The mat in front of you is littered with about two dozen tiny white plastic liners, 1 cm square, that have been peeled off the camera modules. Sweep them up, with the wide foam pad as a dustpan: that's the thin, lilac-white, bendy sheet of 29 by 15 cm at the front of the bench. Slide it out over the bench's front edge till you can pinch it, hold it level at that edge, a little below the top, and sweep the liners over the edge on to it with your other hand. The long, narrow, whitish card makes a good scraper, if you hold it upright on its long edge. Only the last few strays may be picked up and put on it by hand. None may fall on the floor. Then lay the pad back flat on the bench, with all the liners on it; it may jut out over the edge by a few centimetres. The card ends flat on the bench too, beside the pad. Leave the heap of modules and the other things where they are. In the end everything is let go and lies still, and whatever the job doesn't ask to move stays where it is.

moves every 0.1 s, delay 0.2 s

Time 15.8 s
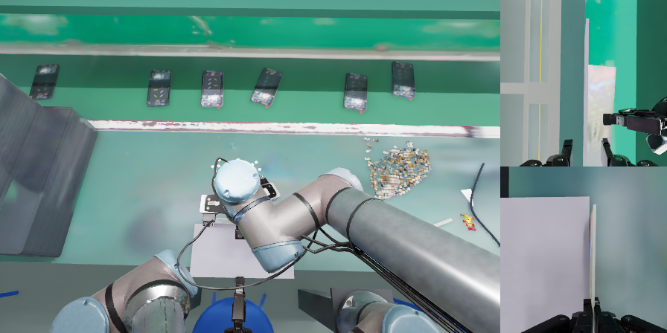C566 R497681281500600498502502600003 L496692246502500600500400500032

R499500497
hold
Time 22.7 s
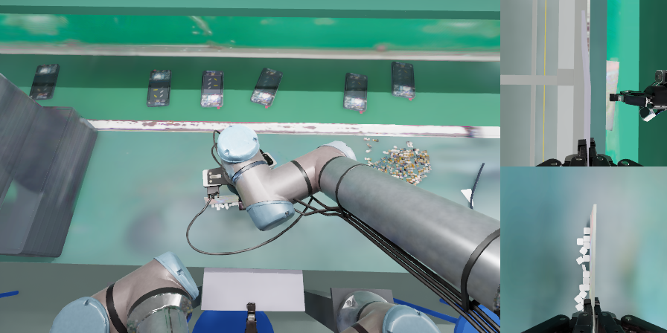C566 R497681297500600498488502599003 L504702228502501600500400501004

R509501446
R509501446500502500497
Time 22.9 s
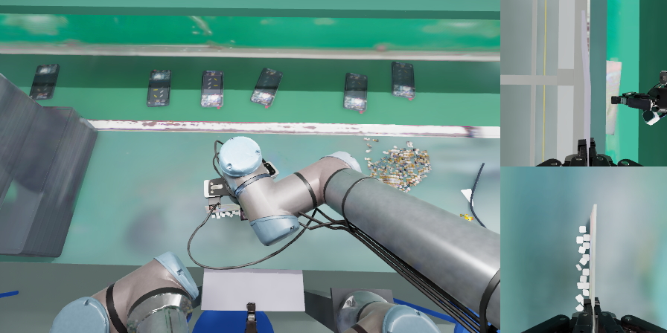C566 R498681290500600498488502599003 L504702228502501600500400501004

R509501446500503500497
R510501446500504500497
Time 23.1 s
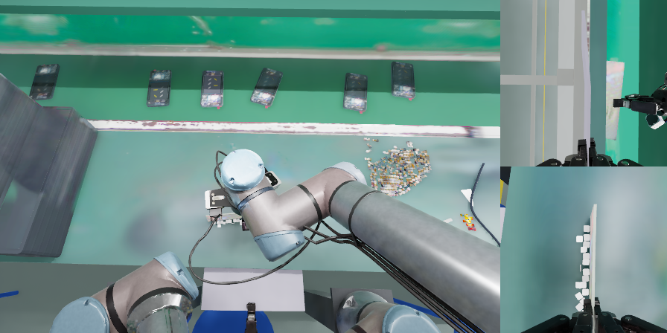C566 R499681284500600498488502599003 L504702228502501600500400501004

R510501447500505500497
R510501447500506500497
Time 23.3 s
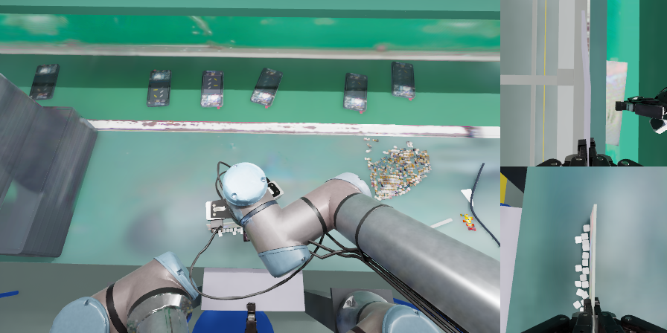C566 R500681277500600498490502599003 L504702228502501600500400501004

R509501452500506500497
R507501457500505500497
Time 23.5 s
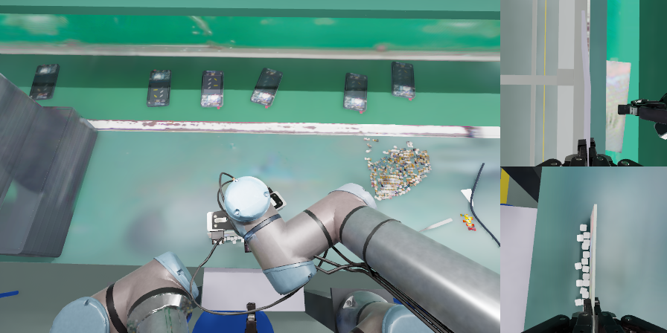C566 R502681271500600498492502600003 L504702228502501600500400501004

R506501463500504500497
R504501467500504500497
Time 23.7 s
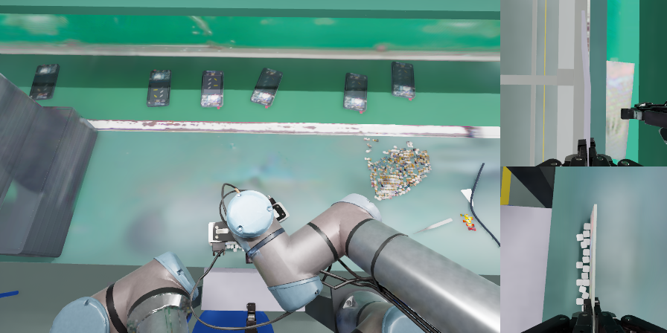C566 R503681265500600498494502600003 L504702228502501600500400501004

R503501470500504500497
R503501471500504500497
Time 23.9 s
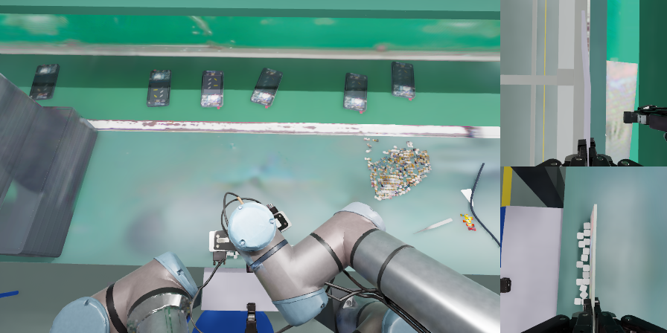C566 R503681261500600499496501600003 L504702228502501600500400501004

R503501472500504500497
R503501472499504500497
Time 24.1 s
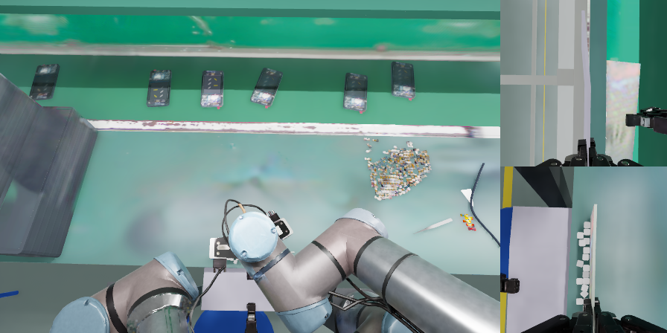C566 R504681258500600499498501600003 L504702228502501600500400501004

R502501474499503500497
R502501476
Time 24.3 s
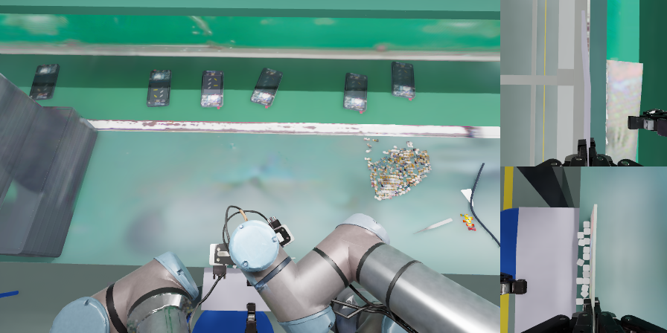C566 R504681254500600499499501600003 L504702228502501600500400501004

R501501482
R501501488
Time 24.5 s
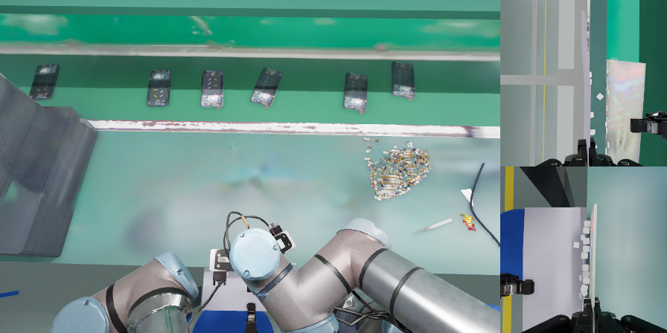C566 R504681251500600498501502600003 L504702228502501600500400501004

R500501493
R500501496
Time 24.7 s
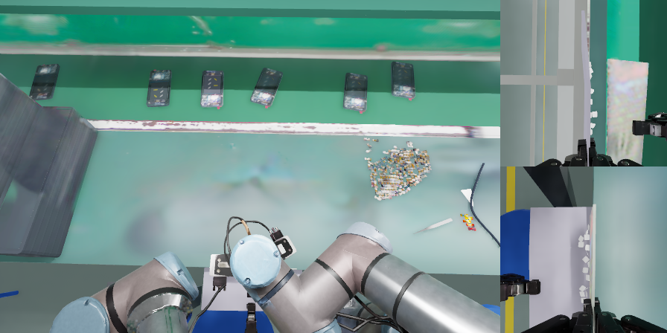C566 R504681249500600498501502600003 L504702228502501600500400501004

R500501498
hold
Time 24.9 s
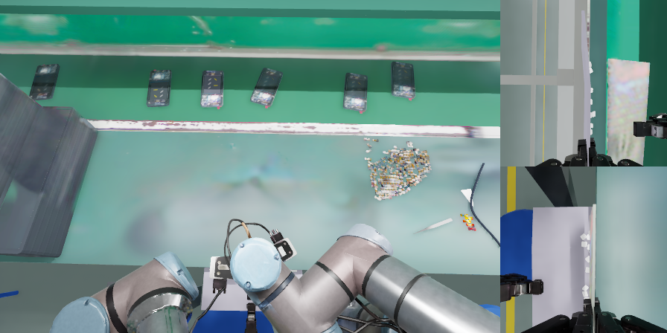C566 R504681249500600498501502600003 L504702228502500600500400500004

hold
hold
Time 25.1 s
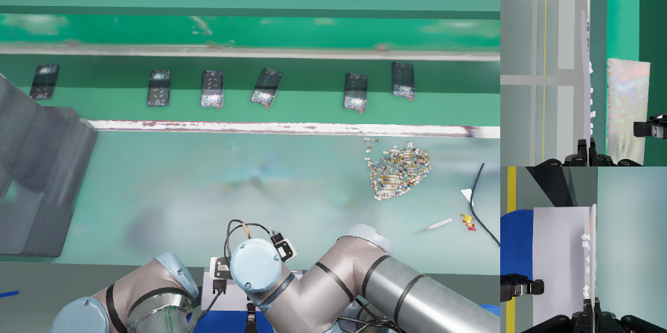C566 R504681248500600498501502600003 L504702228502500600500400500004

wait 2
R500493501
R500484501
R500479514493501500497 L500500494
R500476528486501500497 L500501488
R500485549474501500497 L500501477
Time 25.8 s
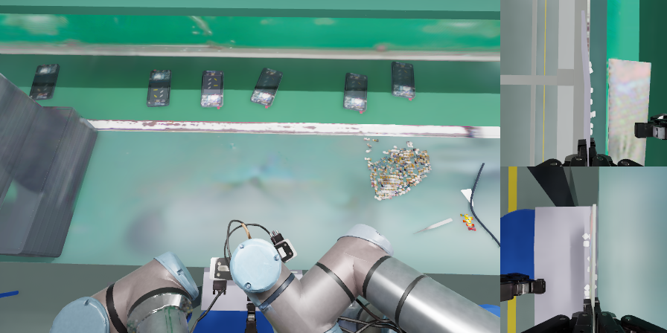C566 R504680248500600497501503600003 L504702228502500600500400500004

R501494566464500501497 L500501468
R501502579456500501497 L500499461
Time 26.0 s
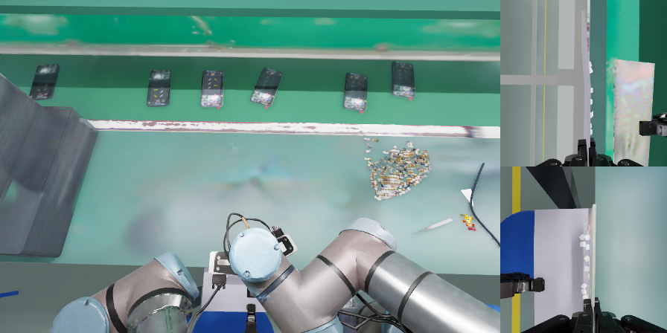C566 R504677252500600491502509600003 L504702227502501600500400501004

R502507587452500502497 L499496458
R502510591449501502497 L499484467
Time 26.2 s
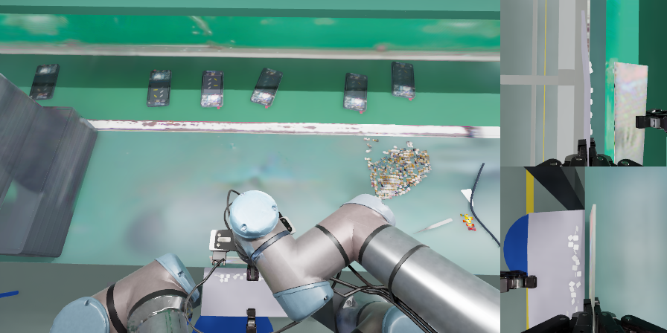C566 R504677260501597475502525597003 L504702223502501600500400501004

R502511593448501502497 L499472477
R502512589451501502497 L500465486
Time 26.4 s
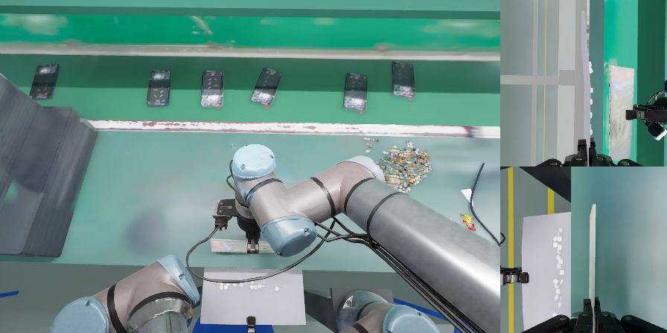C566 R504677270501590455501544590003 L504702218502500600500400500004

R502511585454501502497 L500461493
R502514570462501501497 L500466496
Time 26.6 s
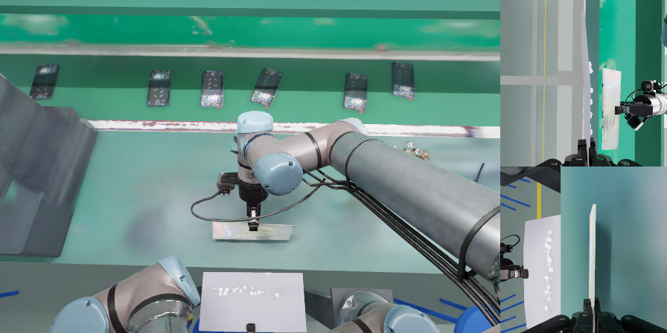C566 R505679281500578437501563578003 L503698215502500600500400500004

R502517557469501501497 L500471499
R502519538479500501497 L500480500
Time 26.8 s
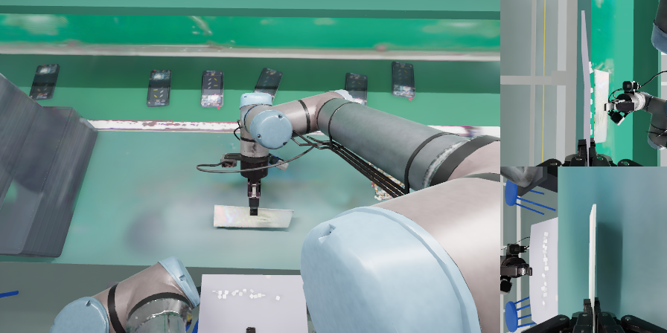C566 R505680291499565424501576565003 L504694214502500600500400500004

R502520524487500500497 L500487500
R501515513493500500497 L500493500
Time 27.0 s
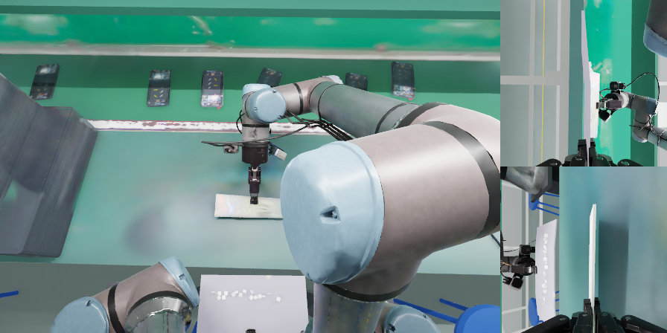C566 R505682297499555417501583555003 L504690214502500600500400500004

R501510507497500500497 L500496500
R501506504
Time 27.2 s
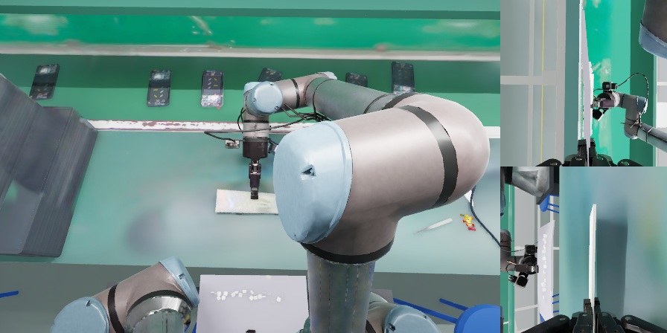C566 R505685300499551414501586551003 L504689214502500600500400500004

R501503502
R501501502
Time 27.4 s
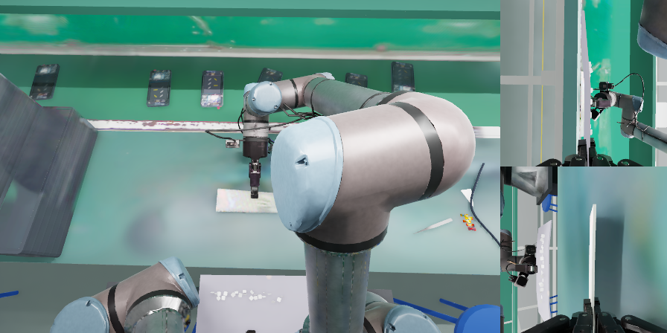C566 R505686300499550413501587550003 L504688214502500600500400500004

hold
hold
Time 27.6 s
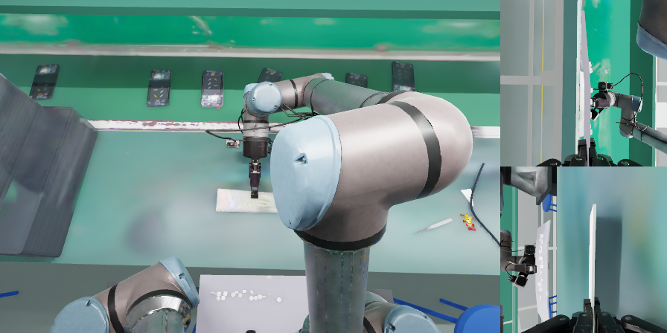C566 R505686300499550413501587550003 L504688214502500600500400500004

hold
hold
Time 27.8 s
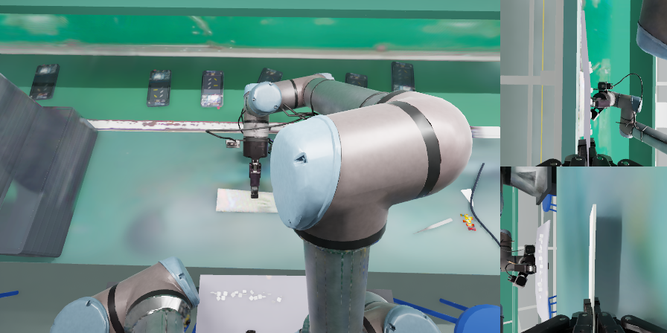C566 R505686301499550413501587550003 L504688214502500600500400500004

hold
hold
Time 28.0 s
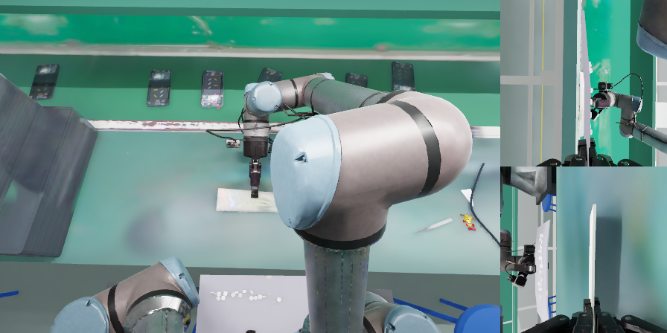C566 R505686301499550414501587550003 L504689214502500600500400500004

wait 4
R500500499500500500514 L500500506
R500500500500500500511 L500500512
R500500500500500500511 L500500525
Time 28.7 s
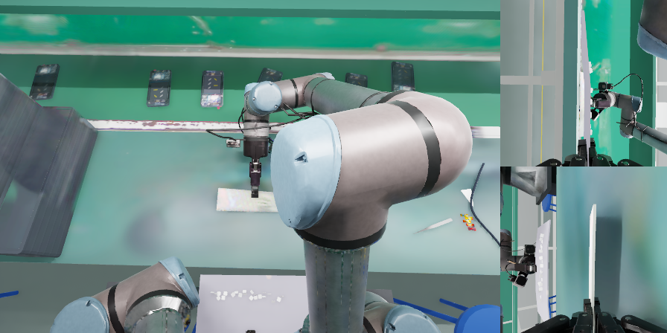C566 R505686301499550413501587550003 L504689214502500600500400500004

R500500500500500500511 L501499536
R500500507500500500507 L501499547
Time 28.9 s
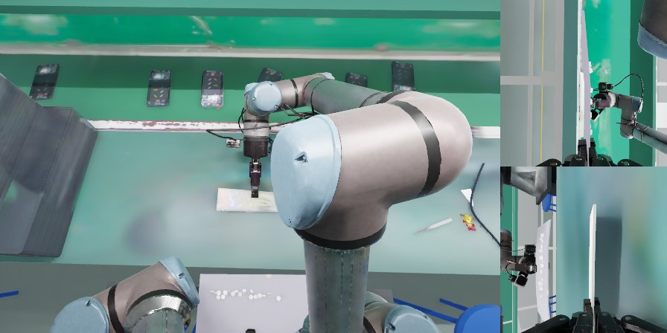C566 R505686301499550413501587550006 L503689216502500600500400500004

R500500514 L501499555
R500499523 L501499560
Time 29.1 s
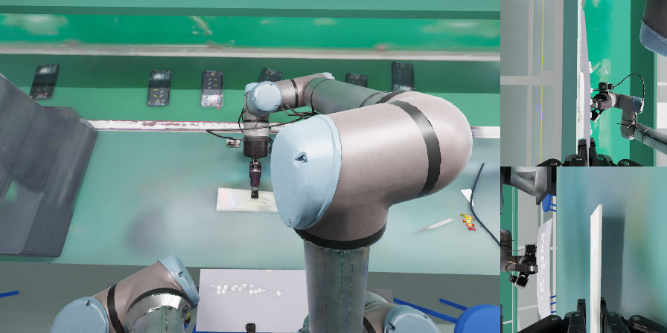C566 R505686301499550413501587550014 L504689221502500600500400500004

R500499530 L501499562
R500486532500500500520 L501499561
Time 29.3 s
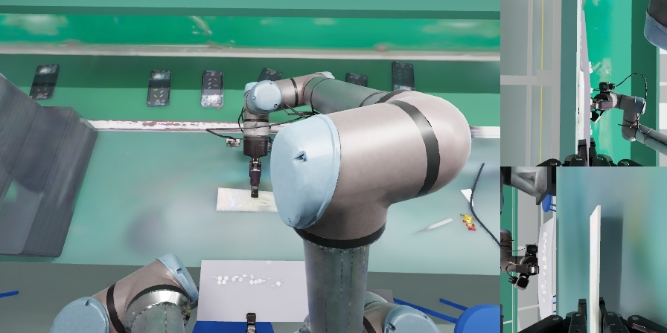C566 R505686303499550413501587550014 L504689227502500600500400500004

R500473531500500500521 L501500558
R501468526500500500521 L501503549
